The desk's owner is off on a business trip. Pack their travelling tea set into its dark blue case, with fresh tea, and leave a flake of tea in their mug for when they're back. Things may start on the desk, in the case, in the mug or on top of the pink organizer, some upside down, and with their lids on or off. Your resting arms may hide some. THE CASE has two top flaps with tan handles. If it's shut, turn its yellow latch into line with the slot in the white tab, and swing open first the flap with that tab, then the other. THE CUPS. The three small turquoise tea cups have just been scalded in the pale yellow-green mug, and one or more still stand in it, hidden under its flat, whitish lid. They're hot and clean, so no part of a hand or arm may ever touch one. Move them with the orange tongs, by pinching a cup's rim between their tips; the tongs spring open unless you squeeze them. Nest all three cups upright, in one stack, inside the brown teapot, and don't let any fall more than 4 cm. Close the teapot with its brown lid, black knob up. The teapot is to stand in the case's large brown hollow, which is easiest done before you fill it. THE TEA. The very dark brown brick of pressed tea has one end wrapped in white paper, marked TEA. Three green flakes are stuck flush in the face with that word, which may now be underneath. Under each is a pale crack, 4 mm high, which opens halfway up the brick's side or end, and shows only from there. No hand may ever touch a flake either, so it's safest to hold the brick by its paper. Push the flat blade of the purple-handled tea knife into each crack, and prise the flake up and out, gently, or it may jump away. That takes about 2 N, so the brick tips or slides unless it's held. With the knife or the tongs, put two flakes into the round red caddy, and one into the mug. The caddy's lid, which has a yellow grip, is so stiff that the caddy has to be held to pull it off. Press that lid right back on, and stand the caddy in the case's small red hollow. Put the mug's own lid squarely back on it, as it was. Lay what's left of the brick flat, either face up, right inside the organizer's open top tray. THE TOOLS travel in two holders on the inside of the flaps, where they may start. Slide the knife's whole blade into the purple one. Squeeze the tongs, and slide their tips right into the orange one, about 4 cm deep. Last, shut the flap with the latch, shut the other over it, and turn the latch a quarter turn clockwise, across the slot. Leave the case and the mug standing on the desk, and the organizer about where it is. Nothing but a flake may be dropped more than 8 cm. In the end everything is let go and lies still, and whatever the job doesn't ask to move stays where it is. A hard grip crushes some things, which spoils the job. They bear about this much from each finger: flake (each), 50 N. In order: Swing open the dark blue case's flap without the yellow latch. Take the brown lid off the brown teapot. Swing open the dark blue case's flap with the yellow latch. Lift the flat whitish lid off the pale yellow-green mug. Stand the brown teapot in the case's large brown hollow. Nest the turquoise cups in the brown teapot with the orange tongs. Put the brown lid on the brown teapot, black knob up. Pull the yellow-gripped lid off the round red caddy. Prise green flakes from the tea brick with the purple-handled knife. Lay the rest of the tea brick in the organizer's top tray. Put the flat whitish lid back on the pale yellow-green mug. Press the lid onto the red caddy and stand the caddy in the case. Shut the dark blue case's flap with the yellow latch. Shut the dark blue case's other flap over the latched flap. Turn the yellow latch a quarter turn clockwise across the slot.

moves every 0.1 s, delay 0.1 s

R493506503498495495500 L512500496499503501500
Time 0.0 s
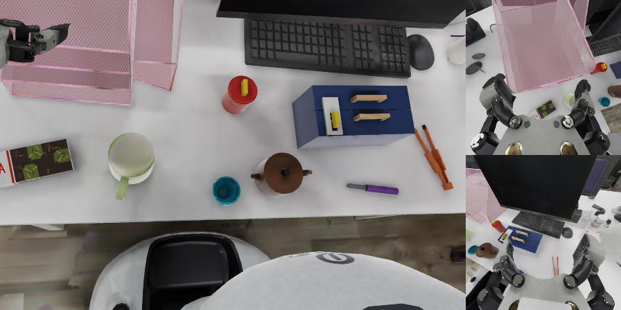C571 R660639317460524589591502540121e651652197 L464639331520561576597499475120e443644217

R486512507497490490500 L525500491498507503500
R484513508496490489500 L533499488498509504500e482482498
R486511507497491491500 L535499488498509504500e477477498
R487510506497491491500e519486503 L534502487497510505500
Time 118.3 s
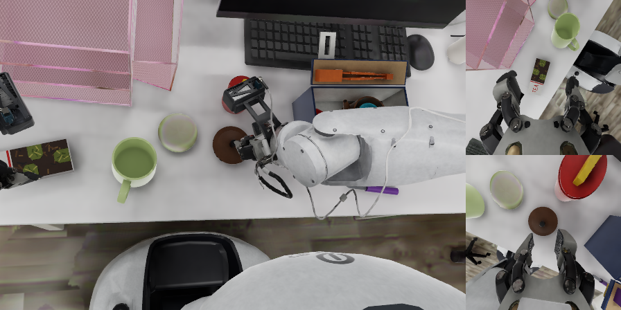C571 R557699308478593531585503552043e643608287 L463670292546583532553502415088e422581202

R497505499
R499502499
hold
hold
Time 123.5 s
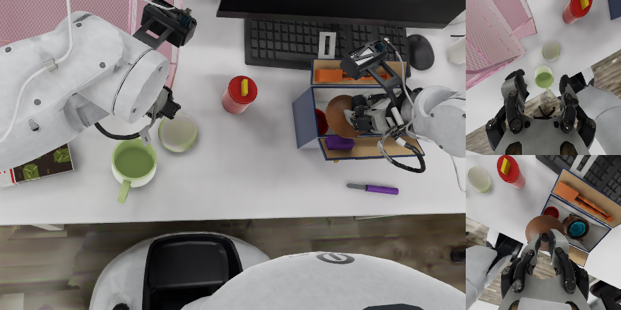C571 R599669316479592532584500554015e675585258 L510665314518596522587494452062e433606255

R519498505 L535504515495492502494
R513497504 L522502511497494502500e521491526
R519500506 L522504510497495502491e522487525
R528503507 L525506515496492503492
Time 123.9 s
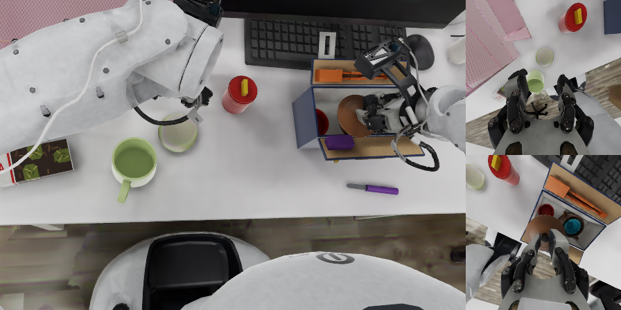C571 R605670317479592532584500554015e678588252 L521666318513598517592494462053e444607268

R535505508 L532508515495492503495
R522502506 L521505510497495502500
R522506505 L521507510497494502493e527491518
R527511506e506514483 L525511513495491503493e536489521
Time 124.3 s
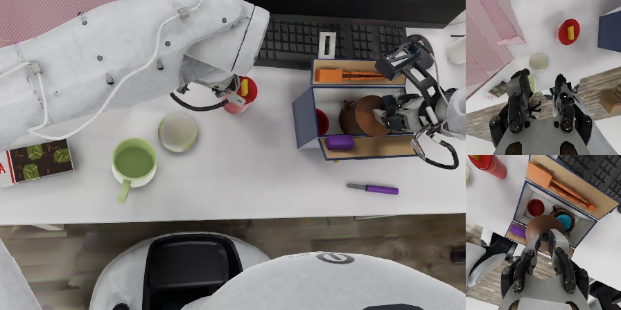C571 R616673319479592532584500554015e681591245 L531669323509599512596495471045e456605277

R533515507 L530511516496491504500
R520509504 L518507511498495503500
R518511504 L517508508497495502500
R521515505 L519510510496493502500
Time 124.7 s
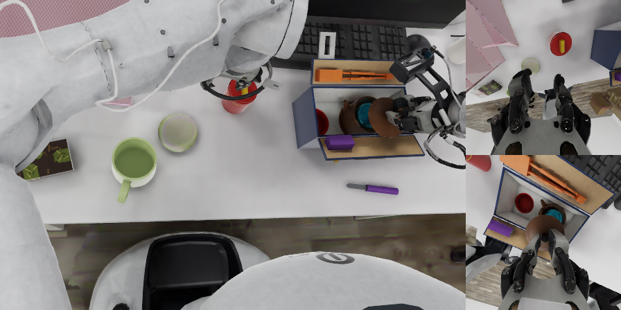C571 R626678320479592532584500554015e683595240 L541673328504600508598497482040e469603284

R518512503 L516508506497496501500e524492508
R507503502 L513509505497496502500e522491506
R500498502 L511508511499495503500
R500497502 L513507507498496502500
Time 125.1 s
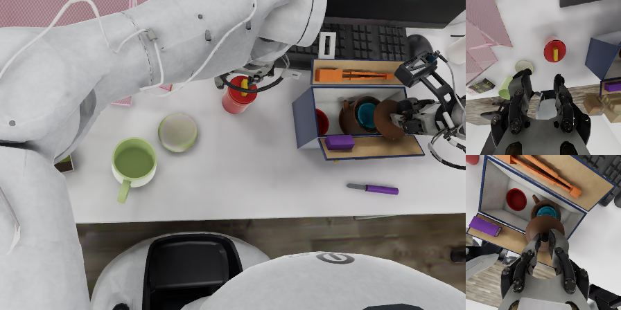C571 R631682321479592532585500553015e684596238 L547677330502600503599499489040e479602286

R500497502 L510507504498496501500
R500498502 L509508503498497501500
R500498502 L508507503498497501500e516494502
R500499502 L507506502498498501500e514492502
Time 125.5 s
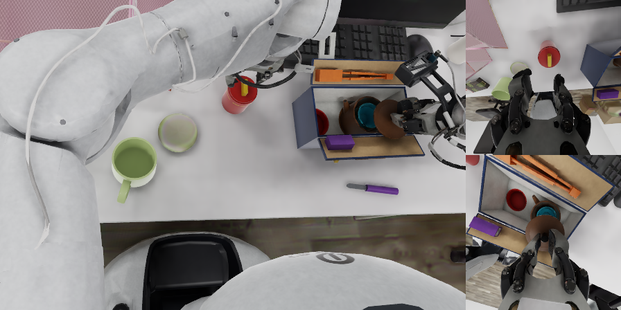C571 R631682321479592532585500553015e684596238 L552679332500600500600500494040e487603287

L503503506500499502500
L503503504500498501500
L504503502
L505504501499498500500
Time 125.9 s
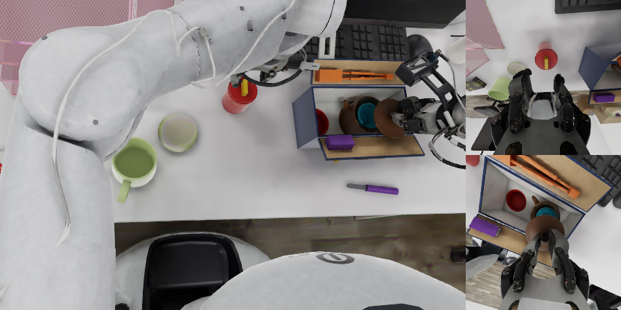C571 R631682321479592533585500553015e684596238 L553681333499600499600501496040e491601288

L505504501e511495500
L503502501e508494501
L498499504
L499499502
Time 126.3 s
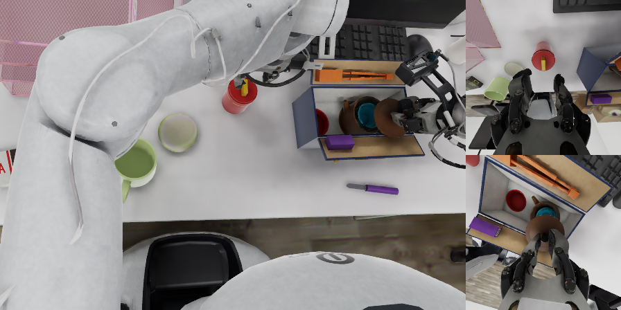C571 R631682322479592533585500553015e683596239 L555682333499600498600501498040e494600288

hold
hold
R495502507 L500509501500499501500
R491504515 L501519500
R492512514 L501524498
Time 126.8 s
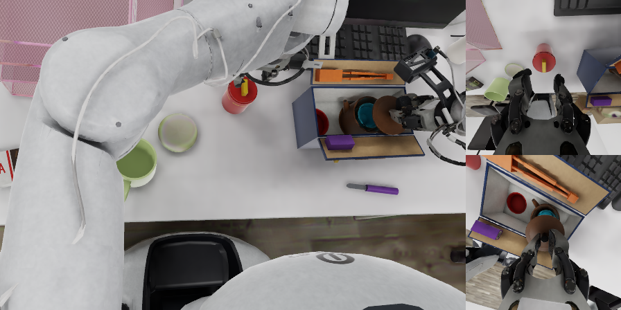C571 R629682324479592533585500553015e683596241 L555684334498600499600502499040e495601288

R495518510 L501522498
R498515503 L500514499
R500514499 L500510499
R500514499 L500509500
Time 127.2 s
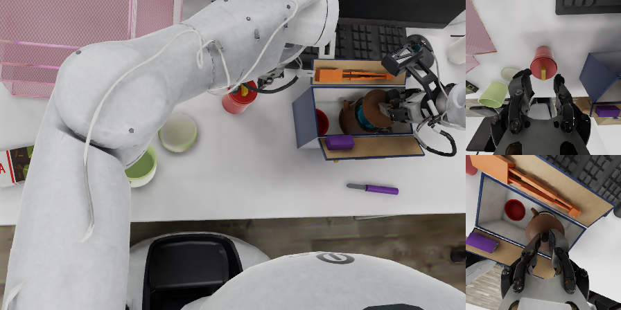C571 R627686328479592533584500554015e681594248 L555691334498600498600502499040e497605287

R501514497 L501510499
R501512497 L501508498
R501509498 L500506499
R501508499 L500504499500499500460
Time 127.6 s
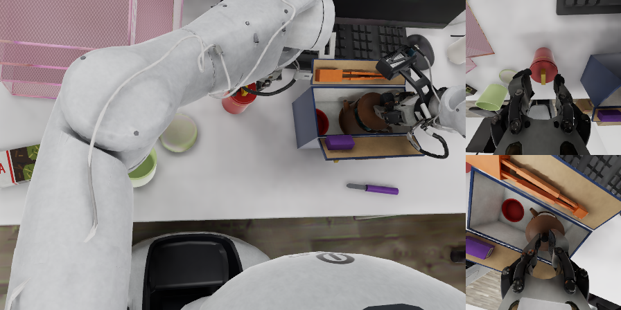C571 R627691328479592533584500554015e680594250 L555694334498600498600502499040e498607286

R501508499 L500502499500499500460
R501508498 L500501499500500500475e501495501
R501508498e500506500 L501501499500500499493e501494501
R501506499e500505499 L500501500500501500493
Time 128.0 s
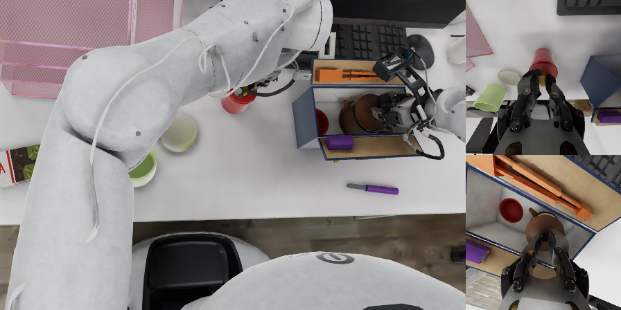C571 R627693328479592533584500554015e679595251 L555694334499600498600501500008e498607287

R501504498 L500501499500501500493
R502502498
R501501499
hold
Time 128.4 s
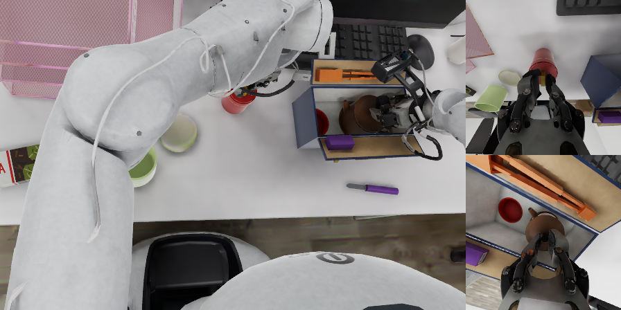C571 R627694328479592533584500554015e679596251 L555694334498600499600502499008e498606287

hold
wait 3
R501500500500500500522
R500500500500500500522
R500500500500500500516
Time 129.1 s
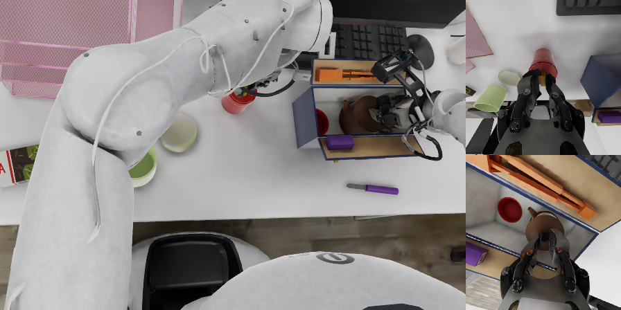C571 R627694328479592533585500553025e679596251 L555694334499600499600501499008e498606287

hold
hold
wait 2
R501488497
R503475495
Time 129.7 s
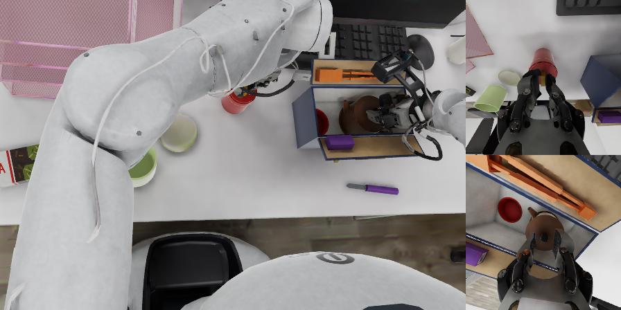C571 R627694327479592532585500553034e680596250 L555694334499600499600501499008e498606287

R494464494502500501500
R486461491503500502500
R476469489504500502500
R471477489505500503500
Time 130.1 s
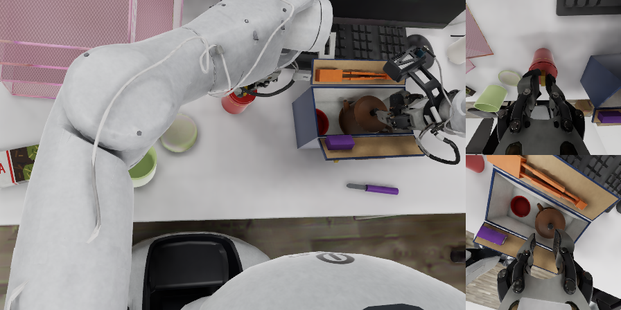C571 R624681323479592534585500553034e682595243 L555694334499600499600501499008e498606287

R470483488504499503500
R475488491503500502505
R477491493503499502505
R472493494505499503509e499504504
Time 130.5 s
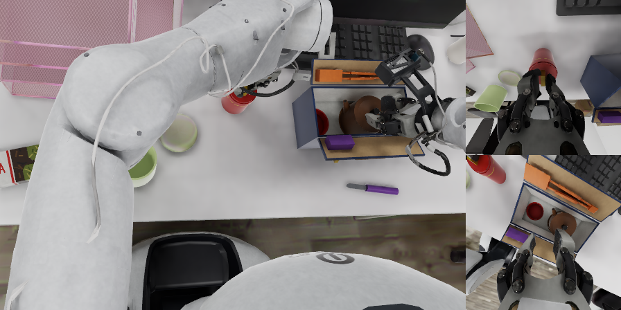C571 R614675319476589538585500553037e683596242 L555694334499600499600501499008e498606287

R467494493506500504506e498505507
R463500492506499504514
R462503493507499505511
R462505494508499505507
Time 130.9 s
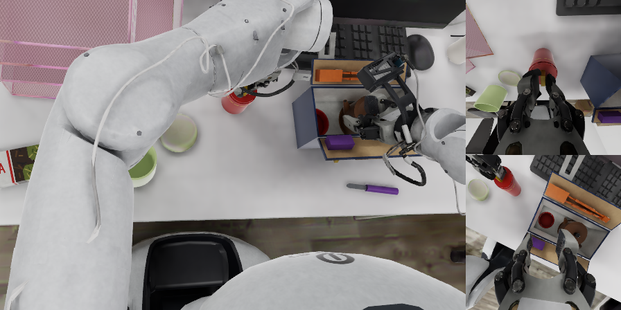C571 R601673318472583547586500552051e681597246 L555694334499600499600501499008e498606287

R476505494504499503500
R476509495504499503510
R471511500508501505510
R463515496509499506506e487521523
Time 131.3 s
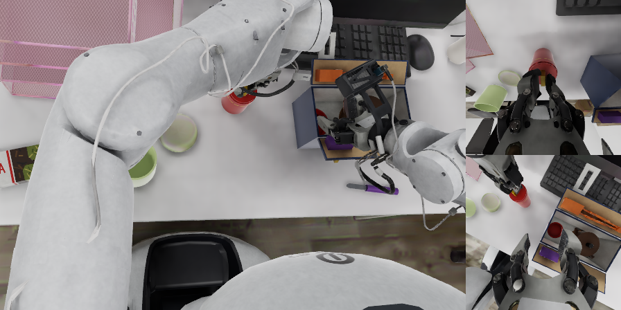C571 R590675318467576556586499551061e678598253 L555694334499600499600501499008e498606287

R477512495505499504500e492518513
R479515497505500505509
R475517504510501506509
R473520500509500506506
